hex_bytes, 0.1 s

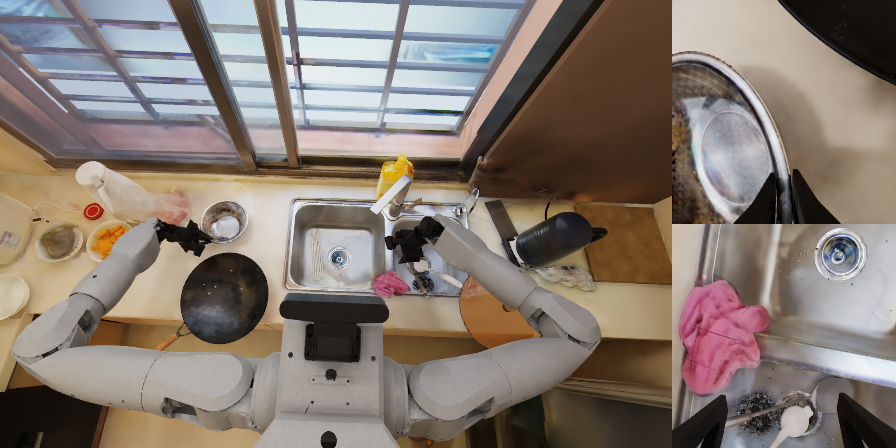R 248 1163 348, -35 93 -13, -15 8 99, 69. L -469 1205 412, 56 82 13, -51 46 -73, 10. Camera 1281, 1 93 37, 100 -1 0

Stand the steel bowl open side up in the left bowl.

80080080080080080039686178886A80182783EFFF
